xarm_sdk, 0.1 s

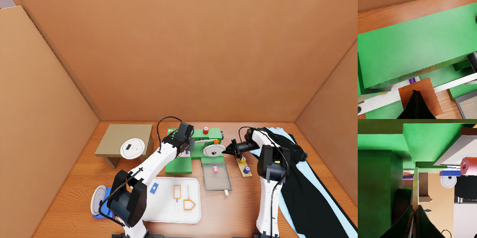R 429 -178 106, -2 91 -41, -100 -3 -1, 5. L 430 43 203, 62 -20 -76, -30 -95 0, 0. Camera -41 52 863, 70 5 -71, 3 -100 -3
right.set_servo_cartesian([429.0, -177.6, 105.9, -178.6, 65.6, -87.0])
right.set_gripper_position(46)
left.set_servo_cartesian([430.2, 43.4, 202.8, 179.9, -40.6, -17.6])
left.set_gripper_position(0)

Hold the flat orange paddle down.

right.set_servo_cartesian([438.1, -176.6, 106.3, -179.1, 64.7, -86.9])
right.set_gripper_position(0)
